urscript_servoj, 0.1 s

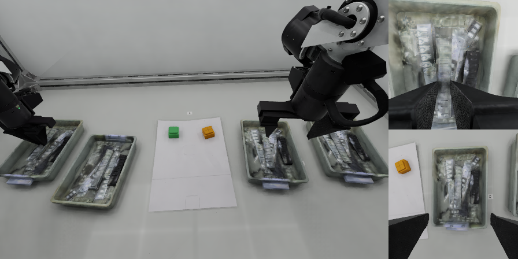R joints 15 90 70 -61 4 22, 302 -225 148, 17 -2 -99, -11 -99 0, 88. L joints 17 124 94 -60 0 22, 390 418 51, 0 0 -100, -9 -100 0, 19. Camera 35 -21 456, 69 0 -73, -3 -100 -3
servoj([0.2576, 1.5643, 1.2234, -1.0617, 0.0640, 0.3765]) # right
rq_move(1) # right
servoj([0.2982, 2.1585, 1.6371, -1.0432, -0.0056, 0.3900]) # left
rq_move(200) # left

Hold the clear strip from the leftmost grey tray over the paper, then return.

servoj([0.3035, 2.1658, 1.6065, -1.0036, 0.0046, 0.4039]) # left
rq_move(235) # left
